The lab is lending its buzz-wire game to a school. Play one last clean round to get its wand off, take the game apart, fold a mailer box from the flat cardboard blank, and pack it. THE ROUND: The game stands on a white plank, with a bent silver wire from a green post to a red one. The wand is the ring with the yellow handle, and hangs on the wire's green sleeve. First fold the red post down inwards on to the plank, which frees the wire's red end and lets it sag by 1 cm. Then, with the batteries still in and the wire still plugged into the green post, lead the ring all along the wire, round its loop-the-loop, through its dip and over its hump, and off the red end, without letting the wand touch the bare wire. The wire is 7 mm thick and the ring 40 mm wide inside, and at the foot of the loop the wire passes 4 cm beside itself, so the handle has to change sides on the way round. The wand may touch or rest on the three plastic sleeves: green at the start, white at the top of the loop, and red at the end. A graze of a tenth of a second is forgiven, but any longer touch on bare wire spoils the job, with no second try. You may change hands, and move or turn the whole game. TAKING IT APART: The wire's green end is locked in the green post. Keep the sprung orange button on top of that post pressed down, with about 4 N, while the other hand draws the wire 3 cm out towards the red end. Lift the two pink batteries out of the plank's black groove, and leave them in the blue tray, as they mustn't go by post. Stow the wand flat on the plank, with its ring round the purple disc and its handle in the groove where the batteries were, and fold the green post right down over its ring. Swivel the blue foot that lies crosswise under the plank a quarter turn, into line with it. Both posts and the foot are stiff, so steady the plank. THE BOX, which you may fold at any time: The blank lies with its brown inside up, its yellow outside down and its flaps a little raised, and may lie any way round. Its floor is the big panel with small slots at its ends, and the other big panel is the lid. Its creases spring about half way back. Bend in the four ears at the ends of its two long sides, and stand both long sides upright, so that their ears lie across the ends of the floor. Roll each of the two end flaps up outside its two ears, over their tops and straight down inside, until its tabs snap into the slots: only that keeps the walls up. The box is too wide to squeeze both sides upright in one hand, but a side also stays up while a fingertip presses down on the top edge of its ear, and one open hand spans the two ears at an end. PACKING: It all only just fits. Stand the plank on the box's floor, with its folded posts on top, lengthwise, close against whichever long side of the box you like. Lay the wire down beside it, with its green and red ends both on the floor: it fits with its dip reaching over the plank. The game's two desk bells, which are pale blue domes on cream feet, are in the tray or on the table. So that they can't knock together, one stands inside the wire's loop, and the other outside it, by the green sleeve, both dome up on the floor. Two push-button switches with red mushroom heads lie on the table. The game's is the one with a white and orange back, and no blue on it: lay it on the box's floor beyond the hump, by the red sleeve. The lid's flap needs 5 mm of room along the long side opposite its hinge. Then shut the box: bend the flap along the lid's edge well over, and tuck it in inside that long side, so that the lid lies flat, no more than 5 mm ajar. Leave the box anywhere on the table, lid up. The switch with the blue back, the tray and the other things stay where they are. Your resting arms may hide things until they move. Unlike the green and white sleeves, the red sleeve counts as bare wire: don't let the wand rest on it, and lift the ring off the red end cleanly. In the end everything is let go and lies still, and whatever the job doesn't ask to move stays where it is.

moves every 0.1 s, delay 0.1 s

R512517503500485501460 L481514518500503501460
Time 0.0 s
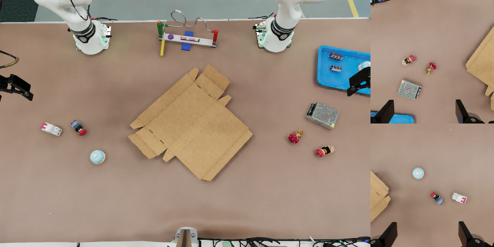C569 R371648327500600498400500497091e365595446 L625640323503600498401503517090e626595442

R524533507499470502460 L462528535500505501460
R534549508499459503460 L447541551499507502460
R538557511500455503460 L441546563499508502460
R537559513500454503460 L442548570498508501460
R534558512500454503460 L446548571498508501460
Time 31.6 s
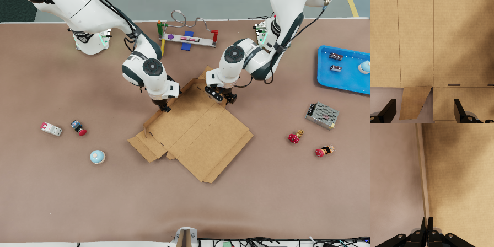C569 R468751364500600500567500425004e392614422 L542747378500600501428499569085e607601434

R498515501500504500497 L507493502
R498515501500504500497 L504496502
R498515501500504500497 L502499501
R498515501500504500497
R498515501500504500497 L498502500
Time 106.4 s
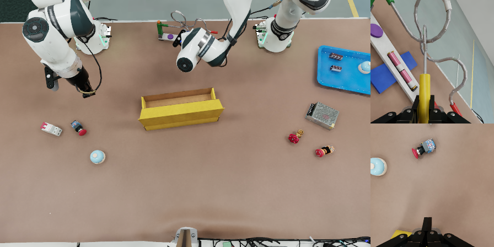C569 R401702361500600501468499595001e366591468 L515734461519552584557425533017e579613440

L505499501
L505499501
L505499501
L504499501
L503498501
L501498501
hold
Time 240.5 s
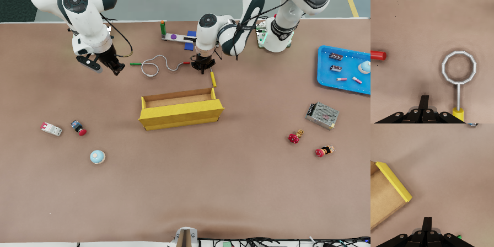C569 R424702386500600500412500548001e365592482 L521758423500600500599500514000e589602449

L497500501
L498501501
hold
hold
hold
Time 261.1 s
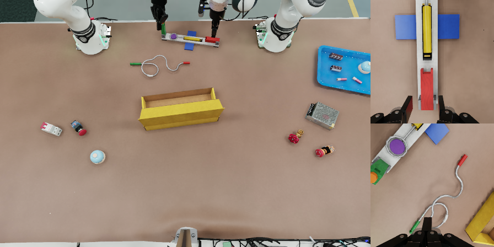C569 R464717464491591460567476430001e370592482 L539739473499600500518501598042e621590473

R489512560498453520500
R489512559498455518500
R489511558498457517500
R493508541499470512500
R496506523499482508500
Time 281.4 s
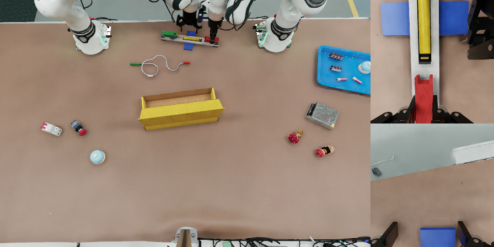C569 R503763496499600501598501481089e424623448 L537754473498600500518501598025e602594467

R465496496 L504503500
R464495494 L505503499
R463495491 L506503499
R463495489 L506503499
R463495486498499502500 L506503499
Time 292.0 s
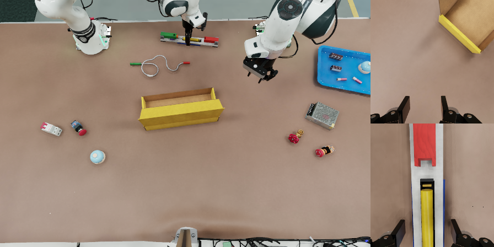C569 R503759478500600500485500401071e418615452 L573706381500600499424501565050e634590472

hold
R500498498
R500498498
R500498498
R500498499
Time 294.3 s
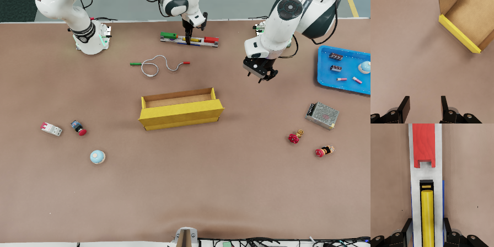C569 R503759477500600499484499401050e418615452 L574706381500600499424501565050e634590472

R499502501
R499502501
R499502501
R499502501
R499502502
R500502503
R500502503
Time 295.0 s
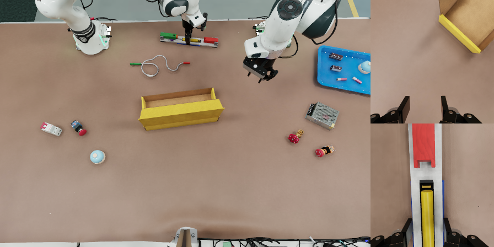C569 R503759477500600499484499401050e418615452 L574706381500600499424501565050e634590472

R500502503
R500502503
R500502503
R500502503
R500502503
R500502503
R500502503
R498483500
R496464498500499501490
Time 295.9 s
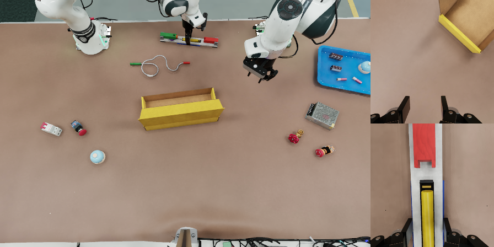C569 R503759477499600500484500401050e417614452 L573706381500600499424501565050e634590472

R496446493
R498431485497500498490
R499417469495500497490
R495411457494501496490
R489423440494499497490
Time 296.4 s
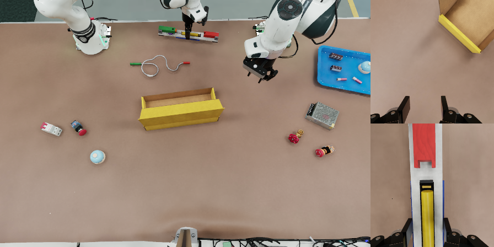C569 R502742475496600504485504401050e409608452 L573706381500600499424501565050e634590472

R485437427495497497490
R484460416496494497490
R487477411497493497490
R488488407497492498490
R488492405496491498490
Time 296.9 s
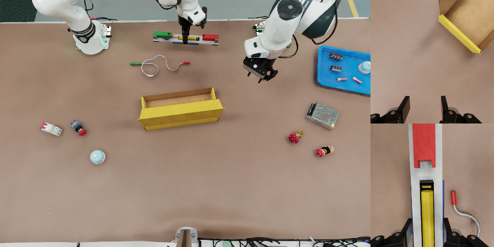C569 R497729447497600503494503400050e398601452 L573706381500600499424501565050e634590472

R488491406496491498490
R490489407496491498490
R493488407496491498490
R495487405496491498490
R495493405496492498490
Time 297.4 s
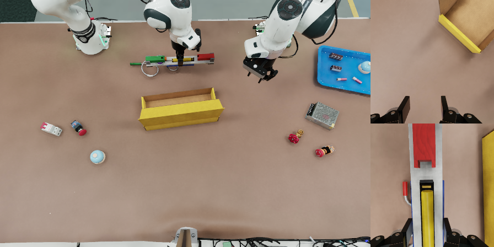C569 R490730415498600503506503400050e395602444 L573706381500600499424501565050e634590472

R495499404496493499490
R498505408495496499490
R502509411495498500490
R509504418495499499490
R515498423495500499490
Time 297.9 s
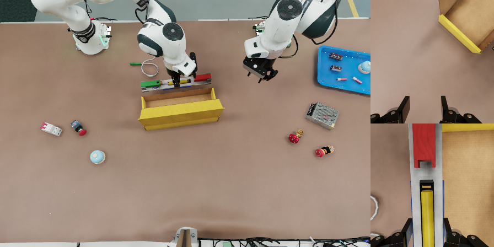C569 R486734388499600504512504401050e395607433 L573706381500600499424501565050e634590472

R514492443494500499490
R511488461494500500490
R507486476494500501490
R504485483493500502490
R503484485493500501490
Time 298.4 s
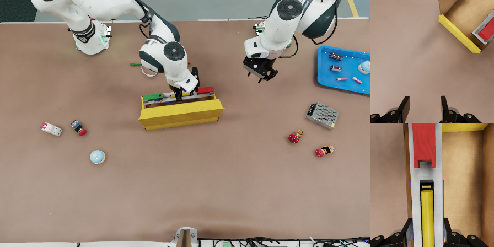C569 R489737375501600505511505401050e398614425 L573706381500600499424501565050e634590472

R503484485493500501490
R502486488494501501490
R499489491496502501490
R497493495497502501490
R496496498
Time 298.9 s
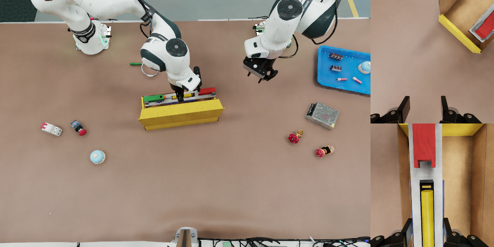C569 R490733371501600500512500401050e398614426 L573706381500600499424501565050e634590472

R496499500
R497501502
R497502502
R498502502
R498501502
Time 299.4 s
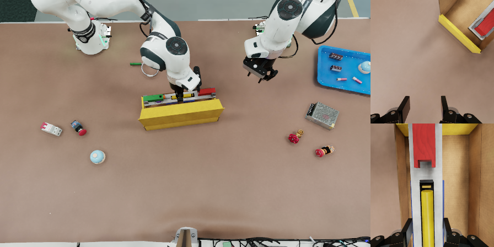C569 R490733371500600499511499401050e398613427 L573706381500600499424501565050e634590472

hold
hold
hold
hold
hold
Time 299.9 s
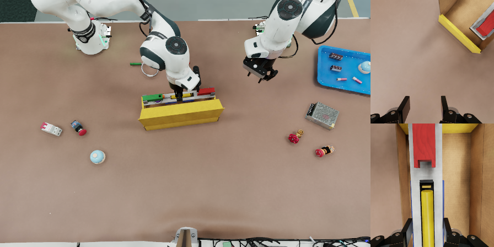C569 R489733371499600499511499401050e398613427 L573706381500600499424501565050e634590472

hold
hold
hold
hold
hold
R497508497499500505490
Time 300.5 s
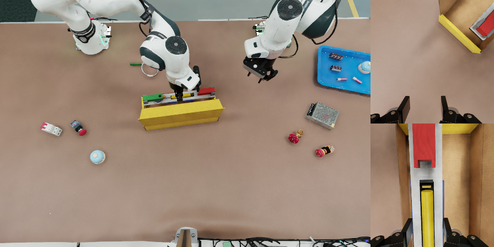C569 R489733371500600499511499401050e398613427 L573706381500600499424501565050e634590472

R493514495498500510490
R494521494497500511490
R501525493498500509490
R508528494499499506490
R510529494500499503490
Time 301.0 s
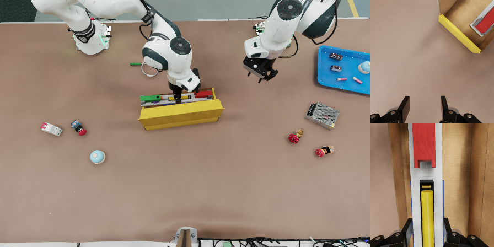C569 R486737370492600495511496401050e400614427 L573706381500600499424501565050e634590472

R511525498502500502490
R513521501504500500490
R512515501503499497490
R510511501502499495490
R509515500503499492490
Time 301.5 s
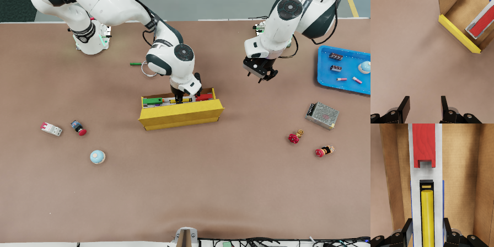C569 R488743370491600496511497401050e403618424 L573706381500600499424501565050e634590472

R505522500503499490490
R502527500503499493490
R501529501502499496490
R503523502
R505521501
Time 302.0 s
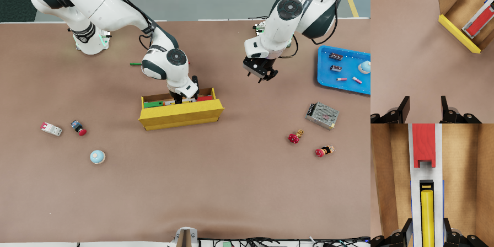C569 R488750370499600496510496401050e402620422 L573706381500600499424501565050e634590472

R505519500
R504518499
R504517498
R505516498
R505515498
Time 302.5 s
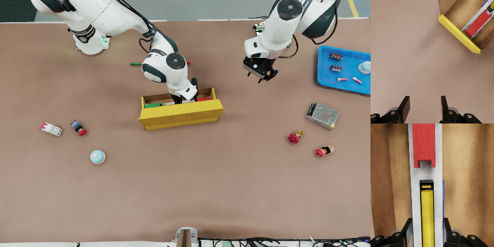C569 R488754370500600497510497401050e403621420 L573706381500600499424501565050e634590472

R504513500
R502511501501498501490
R502509501
R503508501
R503507500
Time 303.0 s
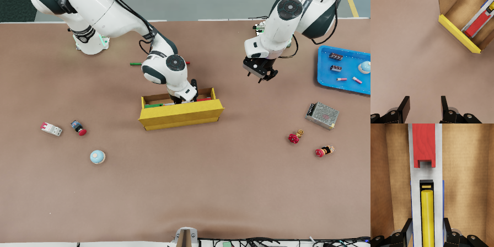C569 R487757370500600497510497401050e403623420 L573706381500600499424501565050e634590472

R503507500
R503507500
R503507500
R503506500
R503505499
R503502498
R502501498
R501499498
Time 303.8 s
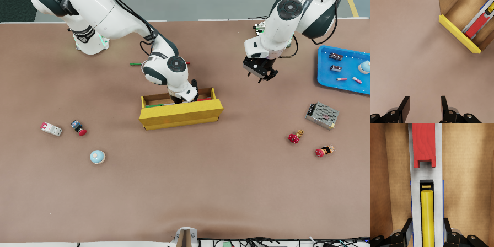C569 R488758370499600498512498401050e404624419 L573706381500600499424501565050e634590472

hold
hold
hold
hold
hold
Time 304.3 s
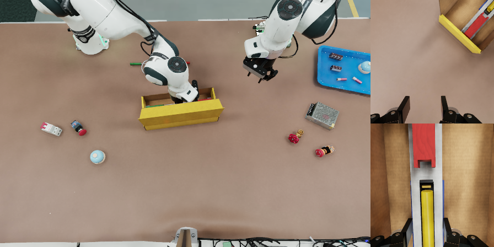C569 R488758370499600498512498401050e404624419 L573706381500600499424501565050e634590472

R500501500
R500503499
R498501501501500500514
R496499502502500501508
R497481502502500500508
R498464502
R498456499500495500529
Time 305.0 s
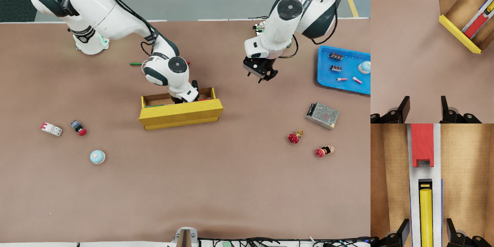C569 R488756368498600497513497401058e404623420 L573706381500600499424501565050e634590472

R497454499500490501531
R497470499500477502530
R499488500500466503516
R502501498499458502500
R504508494498455501500
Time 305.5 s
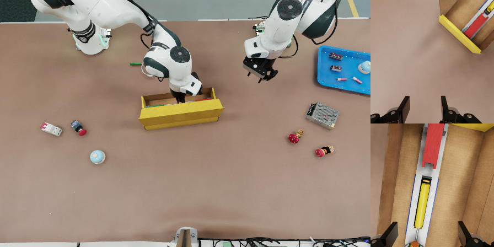C569 R489743366496600493543495410089e401619422 L573706381500600499424501565050e634590472

R503509493498454502500
R503510492498453502500
R503509492498453502500
R504509493498453502500
R505508493498453502500
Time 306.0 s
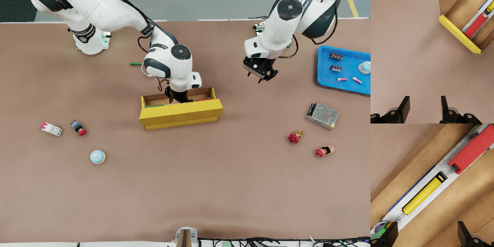C569 R489744361496599486584496446089e400620420 L573706381500600499424501565050e634590472

R504508494498453502500
R503506494498455502500
R501505494498456502500
R500505499499470501500
R500505504501483499500
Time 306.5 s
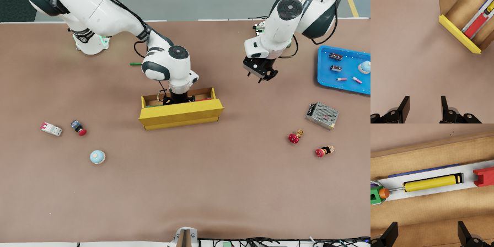C569 R490744356499598480600501501089e398621418 L573706381500600499424501565050e634590472

R500505507502492498500
R501505509502496498500
R501505509502498497500
R501506508502499497500
R500505507
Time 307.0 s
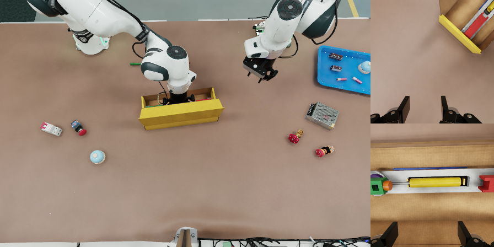C569 R490745356501598480599501512089e397621417 L573706381500600499424501565050e634590472

R499504504
R499502502
hold
hold
hold
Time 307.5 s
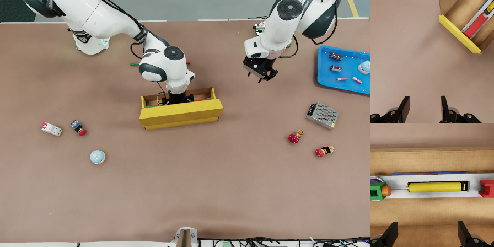C569 R490746357503598482599500512089e396622415 L573706381500600499424501565050e634590472

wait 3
R504513498
R508526496499500499500
R508535496
R508540495
R507534495
R507525494
R507517494
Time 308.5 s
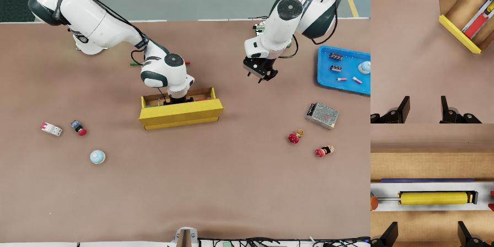C569 R491757358504598482599498514089e398627413 L573706381500600499424501565050e634590472

R506512493497502500500
R502510495498502501500
R498509496499502502500
R499505497498502502500
R499501496497502501500
